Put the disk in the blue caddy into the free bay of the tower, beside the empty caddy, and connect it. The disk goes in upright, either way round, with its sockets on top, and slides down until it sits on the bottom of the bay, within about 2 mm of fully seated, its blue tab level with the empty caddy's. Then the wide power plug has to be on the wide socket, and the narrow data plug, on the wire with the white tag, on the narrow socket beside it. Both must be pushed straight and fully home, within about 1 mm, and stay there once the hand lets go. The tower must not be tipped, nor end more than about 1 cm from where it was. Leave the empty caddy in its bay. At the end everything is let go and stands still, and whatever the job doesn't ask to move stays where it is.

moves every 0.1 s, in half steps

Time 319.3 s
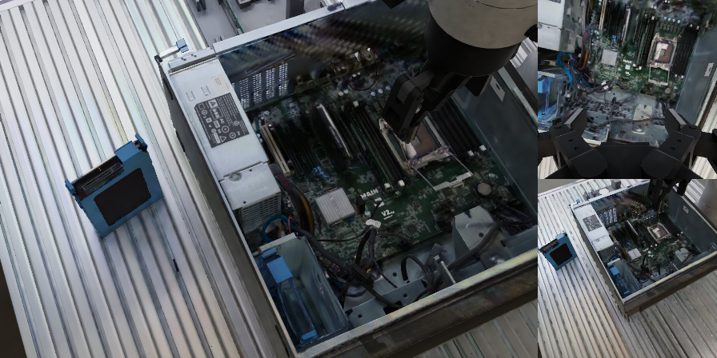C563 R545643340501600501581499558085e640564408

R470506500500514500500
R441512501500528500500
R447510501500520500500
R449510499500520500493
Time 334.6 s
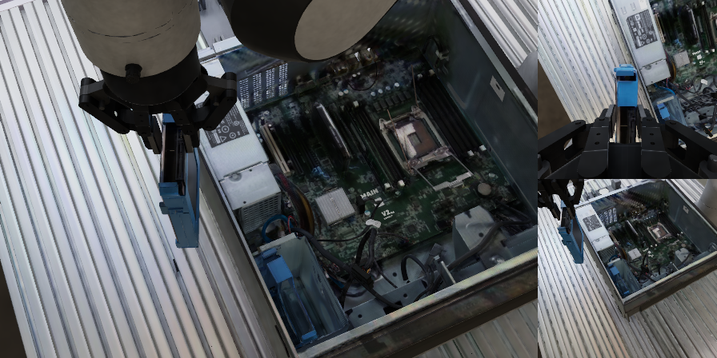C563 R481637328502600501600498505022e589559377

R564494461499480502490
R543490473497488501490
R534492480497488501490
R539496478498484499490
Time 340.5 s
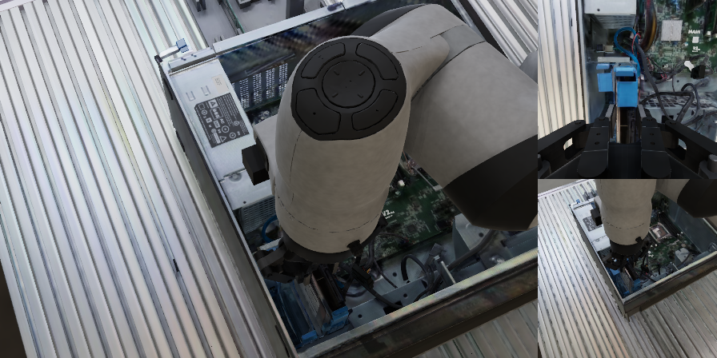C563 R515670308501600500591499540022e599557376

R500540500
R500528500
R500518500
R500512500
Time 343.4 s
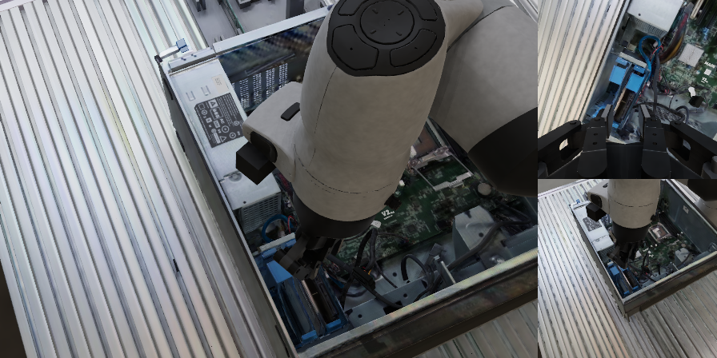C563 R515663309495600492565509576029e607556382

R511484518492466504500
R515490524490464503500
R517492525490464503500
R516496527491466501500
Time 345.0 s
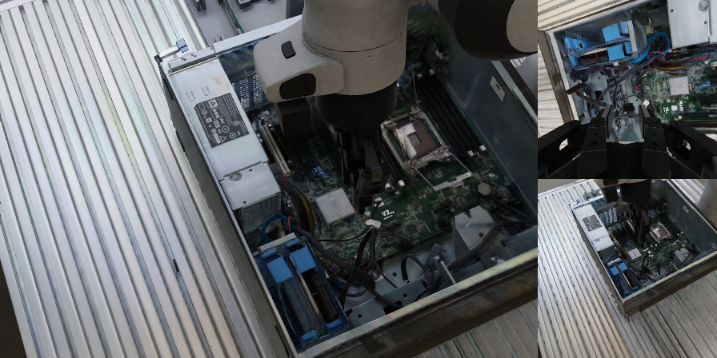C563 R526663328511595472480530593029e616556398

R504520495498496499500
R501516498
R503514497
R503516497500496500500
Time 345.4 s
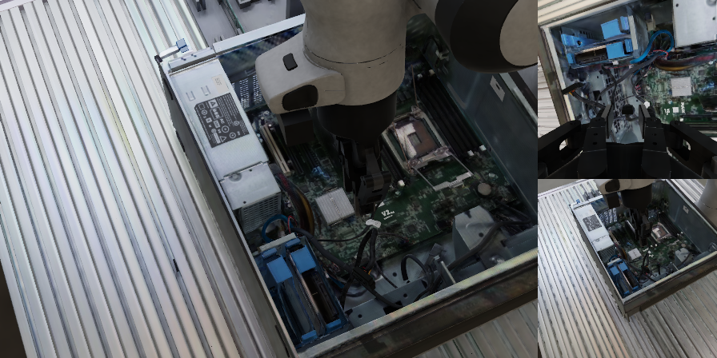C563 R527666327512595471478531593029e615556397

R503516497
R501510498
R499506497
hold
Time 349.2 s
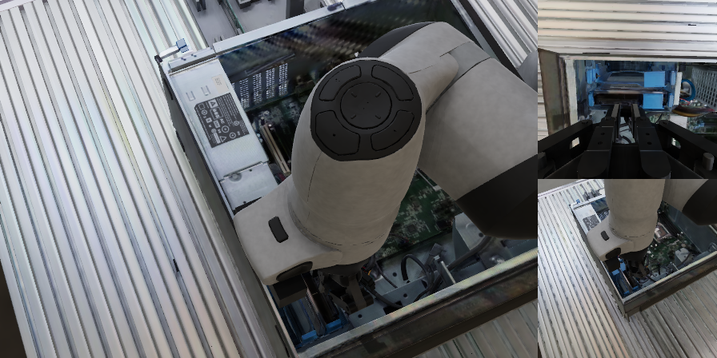C563 R517674307500600500459500591012e598557376

R496512499
R498512499
R500510500
R500512500
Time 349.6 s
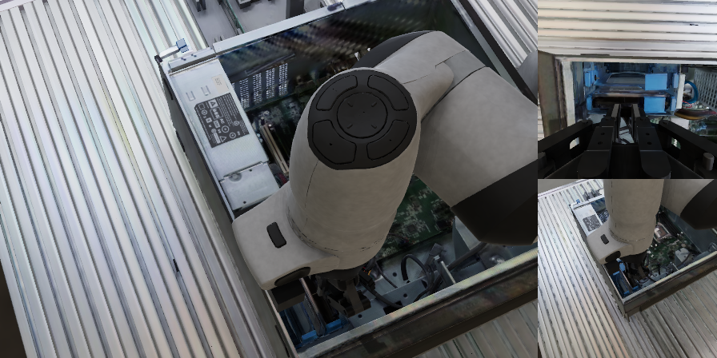C563 R517676307500600500459500591012e597557375

R500514500
R500512500
R500512500
R500516500
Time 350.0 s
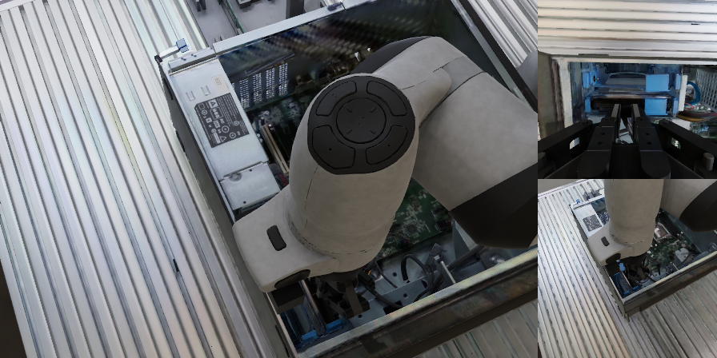C563 R517678307500600500459500591012e596558375

R500518500
R500518500
R500514500
R500514500
R500514500
R500514500
R500514500
R500514500
R500514500
R500514500
R500508500
R500502500
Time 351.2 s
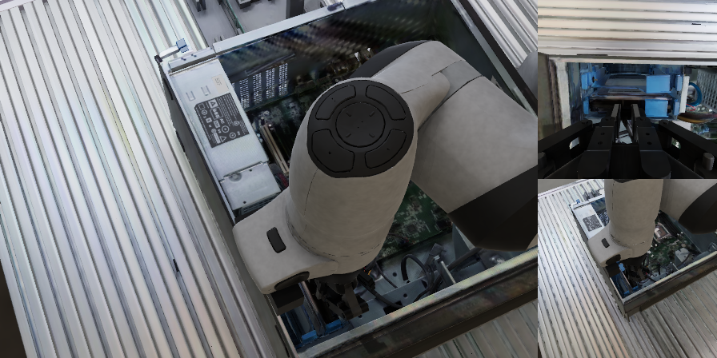C563 R517678307500600500459500591013e596558374

R500502500500500500514
R500502500500500500508
R500502500500500500507
hold
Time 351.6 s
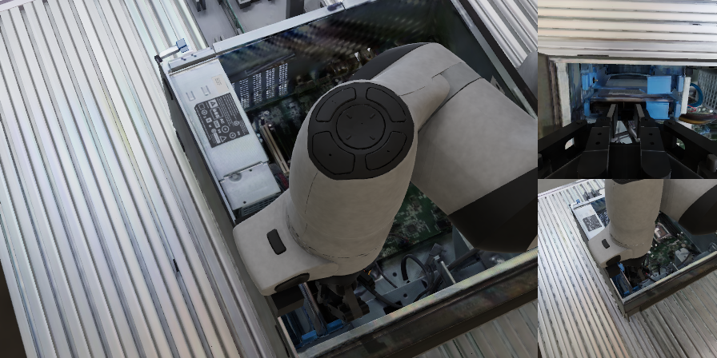C563 R517679307499600500458500591020e596558374

hold
hold
R501480503
R502462501
R502444501497496497505
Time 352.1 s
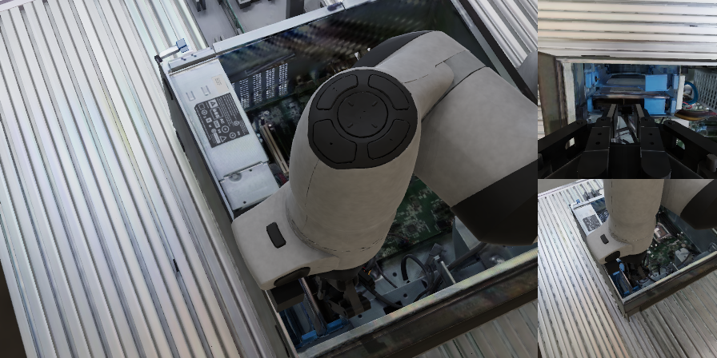C563 R517674307500600500458500591021e597557376

R502442501493492495505
R502448501484482490510
R504452501479476486507
R516460503476474483509
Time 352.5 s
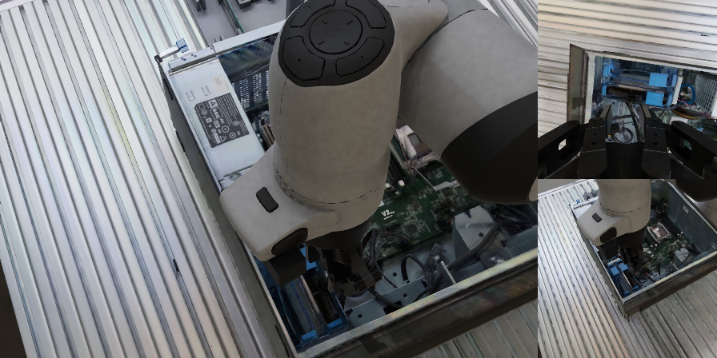C563 R517663307507599489447513584032e601556381

R526464505479472482505
R539486503479472482500
R537502502483476483500
R527512503487484489500
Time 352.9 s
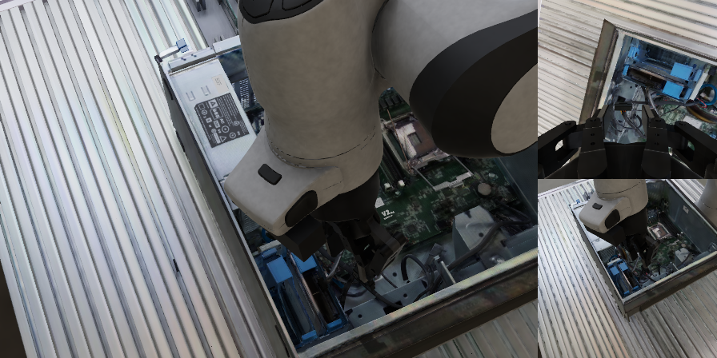C563 R524661308522595479435530570036e602556384

R515514499495494496500
R508516494
R506520494
R505518493
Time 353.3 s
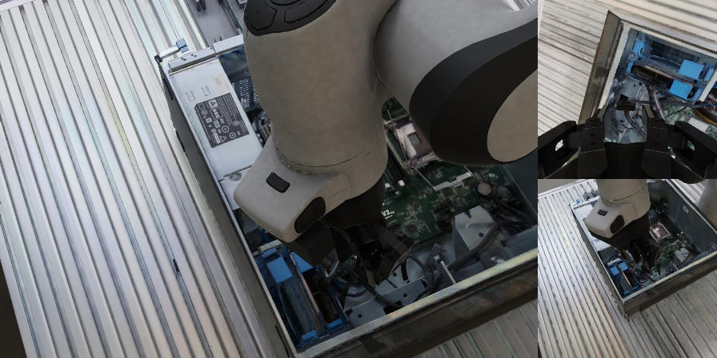C563 R526664307523595478434532569036e602556383

R504514495
R506514496
R506516496
R503512497
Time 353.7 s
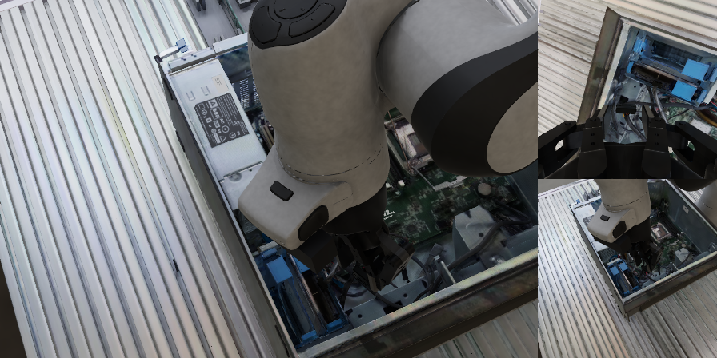C563 R527666307523595478434532569036e601556382

R501504496
hold
hold
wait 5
R500502500500500500464
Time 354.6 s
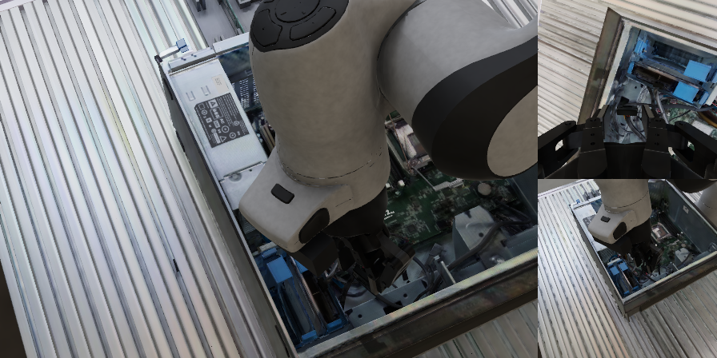C563 R527666306523595478434532568034e601556382

R500500500500500500464
R500500500500500500468
R500500500500500500476
R500500500500500500477
R500500500500500500477
R491504495506510506490
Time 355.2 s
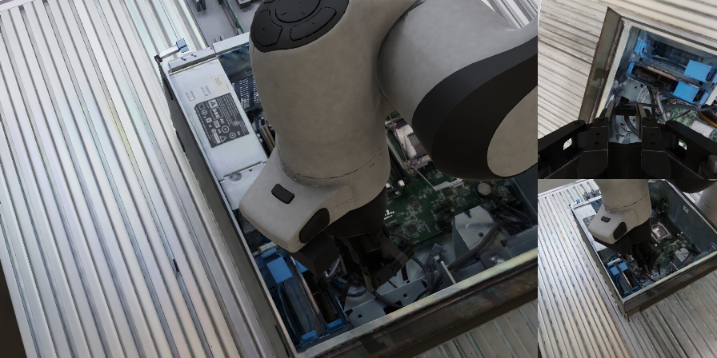C563 R526666306522595478435531570023e601556382

R484508492514520513490
R482512490519524517490
R486514491520524515490
R482514496521524514490
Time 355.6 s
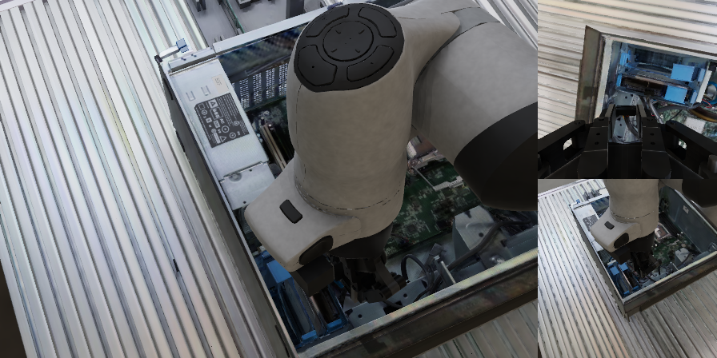C563 R523669304509599487446516583023e601556381

R482514496521522514490
R487508495514514509490
R489508496509510505490
R489510500508508503490
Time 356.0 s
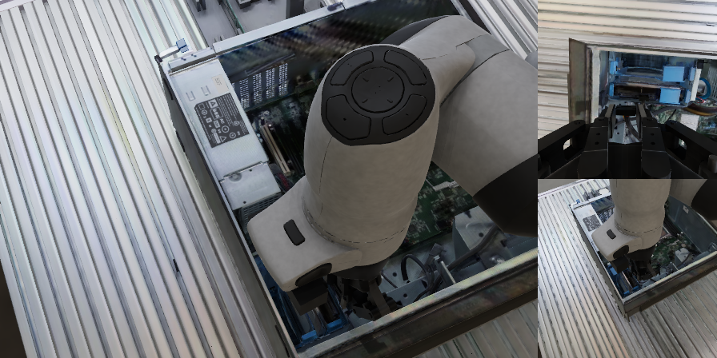C563 R521670303503600495454506589023e600557378

R488512498509508505490
R489512494509508505490
R491508497507506505490
R496504501
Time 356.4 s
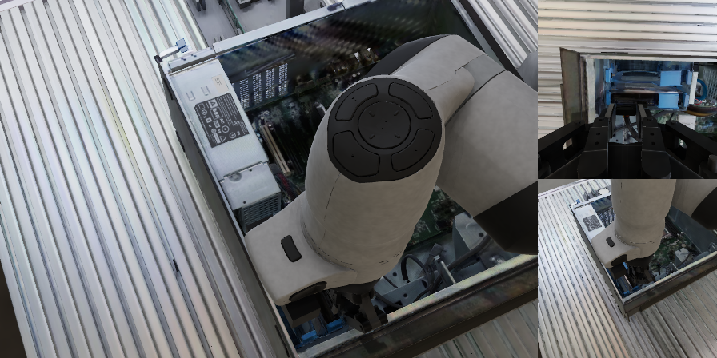C563 R520672302500600500458500591023e598557376

hold
hold
hold
R499504502
R499510502
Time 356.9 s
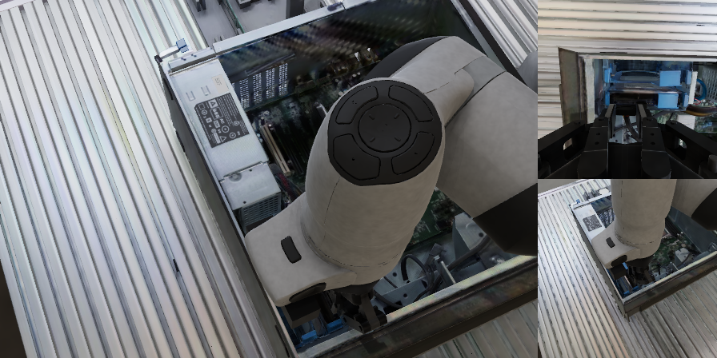C563 R520673303500600500458500591023e598557375

R499514502
R498516499
R498514499
R498514499
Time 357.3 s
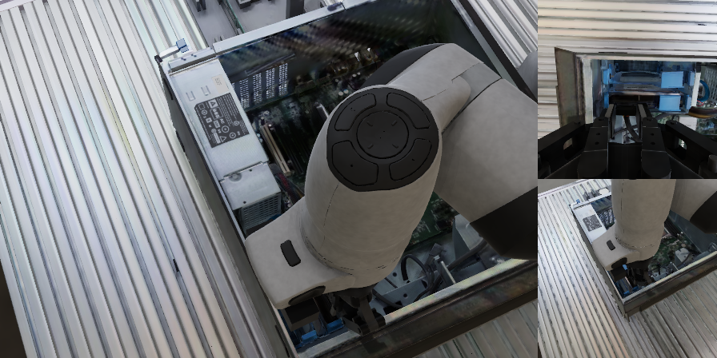C563 R519675302500600500458500591023e597557375

R499518502
R501522503
R503520503
R503522503
